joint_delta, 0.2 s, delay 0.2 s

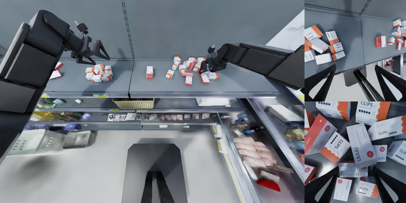R joints -71 46 85 -69 -84 -13 61, 682 -343 20, 26 5 -96, 17 -99 0, 85. L joints 47 -46 -30 98 73 28 -88, 605 279 151, 32 -38 -87, -13 -92 36, 99. Torso joints 17. Base. Camera 216 24 409, 51 0 -86, 0 -100 0

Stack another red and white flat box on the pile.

R502493501500503501500502 B500500500
